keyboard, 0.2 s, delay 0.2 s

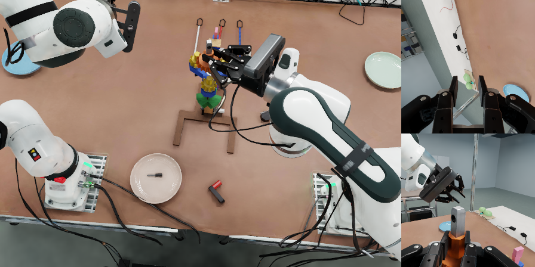R 31 618 481, -80 15 58, 58 -2 81, 25. L -250 651 655, -7 65 76, -28 72 -64, 32. Camera 1153, 1 92 39, 100 -1 0

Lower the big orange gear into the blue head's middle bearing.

R> x25 L> x1
